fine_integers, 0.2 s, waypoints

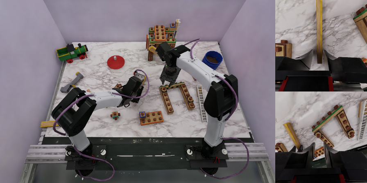R 350 -120 118, 23 -13 -97, -46 -89 2, 32. L 320 59 21, 61 -26 -75, -41 -91 -1, 38. Camera -107 49 848, 48 -1 -88, -1 -100 0
34959,-12047,11840,29530,-7189,3877,3237,31977,5930,2076,27553,-5966,10459,3845

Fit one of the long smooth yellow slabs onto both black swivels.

34960,-12049,11840,29679,-7133,3839,3277,34039,4538,2428,27016,-5713,11107,3734
